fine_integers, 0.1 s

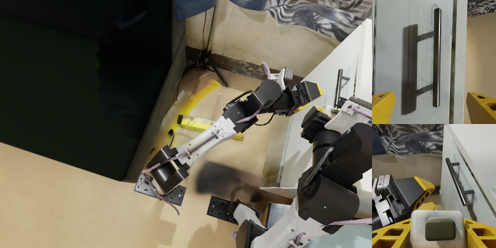R 295 -219 802, 87 -15 -46, -17 -99 1, 36. L 384 -219 706, 43 -90 -3, 3 -2 100, 68. Camera 23 61 1321, 27 8 -96, 29 -96 1
29547,-21926,80156,25979,-2137,15781,3615,38403,-21935,70615,15699,3723,3268,6816

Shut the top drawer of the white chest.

29619,-21888,79939,26005,-2125,15736,2210,38258,-21880,70986,15631,3631,3303,6893
